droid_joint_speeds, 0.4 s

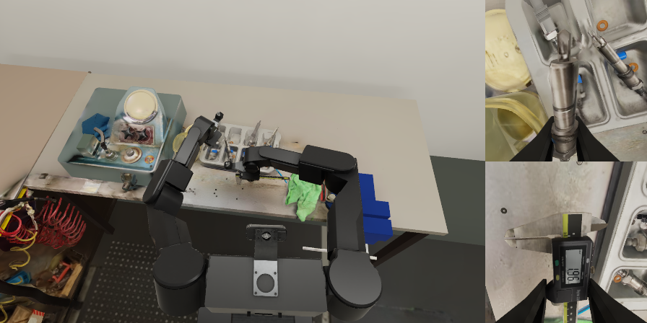R joints -78 8 99 -72 -70 20 72, 475 38 88, 10 1 -99, 99 -3 10, 37. L joints 59 -22 -43 56 40 -10 -84, 626 221 117, 27 1 -96, -48 -87 -14, 19. Camera -126 38 1175, 52 3 -85, 4 -100 -1

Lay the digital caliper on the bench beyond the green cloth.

[-0.11, 0.21, 0.07, -0.01, -0.02, 0.20, -0.10, 0.71, -0.12, -0.20, -0.15, 0.50, 0.20, 0.60, -0.22, 0.95]
